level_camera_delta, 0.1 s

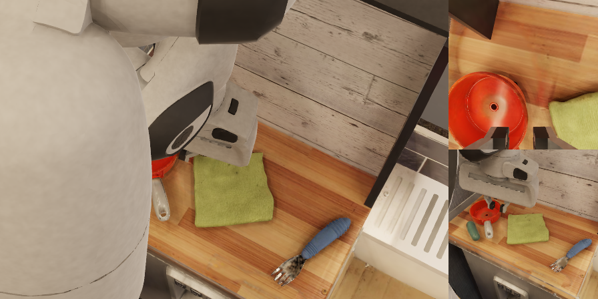R -69 827 411, -17 98 -5, 95 15 -26, 20. Camera 875, 0 90 44, 100 0 0

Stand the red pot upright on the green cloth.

R500527506498501499499
